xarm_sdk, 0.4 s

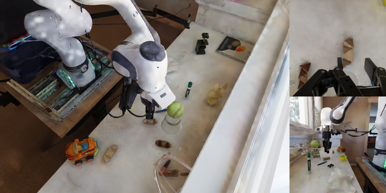R 465 -28 73, 0 1 -100, -51 86 1, 44. Camera 665 -355 745, -33 47 -82, 82 57 0
arm.set_servo_cartesian([465.0, -27.9, 72.9, 179.4, 0.2, -149.5])
arm.set_gripper_position(420)

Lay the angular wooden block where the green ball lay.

arm.set_servo_cartesian([469.0, -28.8, 71.1, 179.9, 0.1, -150.2])
arm.set_gripper_position(421)
